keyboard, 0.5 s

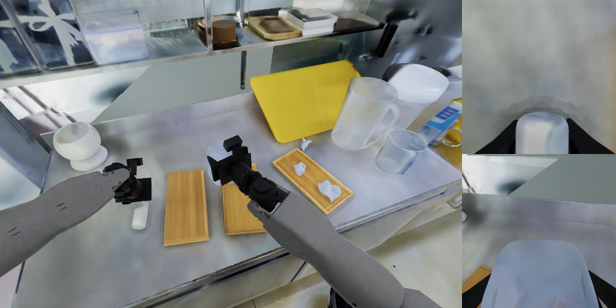R -34 511 471, -52 18 83, 85 0 53, 74. L -300 660 419, -5 93 36, 99 0 13, 41. Base. Head -4 47. Camera 683, 0 74 68, 100 0 0

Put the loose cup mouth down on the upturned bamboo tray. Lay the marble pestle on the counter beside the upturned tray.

R> a9 s1 q1 x19 L> d1 s1 x41
